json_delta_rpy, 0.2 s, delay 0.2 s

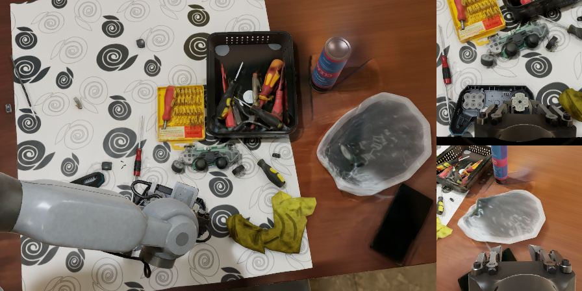R 296 -461 174, 53 19 -83, 36 -93 2, 48. L 340 25 32, 27 -13 -95, -45 -90 0, 30. Camera 164 -5 1172, 26 -4 -96, -14 -99 0

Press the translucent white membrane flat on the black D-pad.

{"left": {"position": {"x": -0.9, "y": 0.1, "z": 19.5}, "grip": 0.32}}
